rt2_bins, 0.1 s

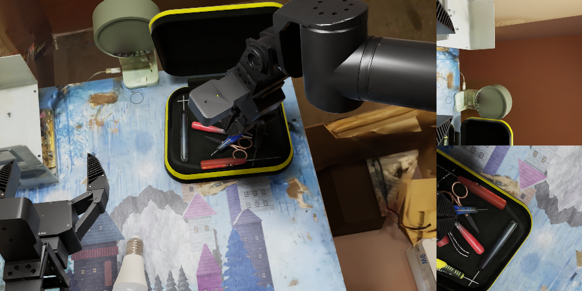R 524 -47 66, 1 23 -97, 93 37 10, 0. L 477 222 216, 95 -15 -27, -15 -99 0, 94. Camera 161 74 863, 39 -10 -92, -25 -97 0

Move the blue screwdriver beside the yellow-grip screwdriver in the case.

0 128 129 128 128 128 128 255 128 128 128 128 128 128 0
